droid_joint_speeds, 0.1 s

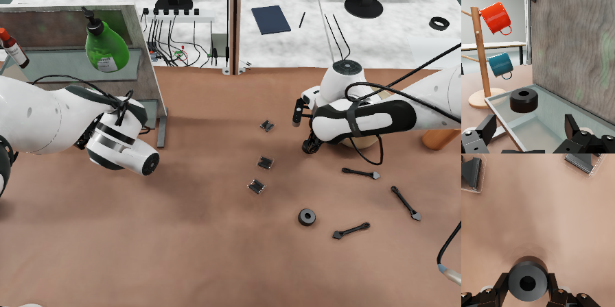R joints 13 32 11 -111 -9 143 -47, 576 -271 46, 1 2 -100, 97 -24 1, 51. L joints -41 32 14 -125 88 110 -157, 593 500 137, 57 80 -19, 82 -58 1, 85. Camera 14 2 887, 53 0 -85, 2 -100 1

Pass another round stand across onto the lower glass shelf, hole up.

[0.16, -0.06, 0.00, 0.02, 0.01, -0.08, 0.12, 0.88, -0.18, -0.15, -0.11, -0.19, 0.06, -0.05, -0.05, 0.06]
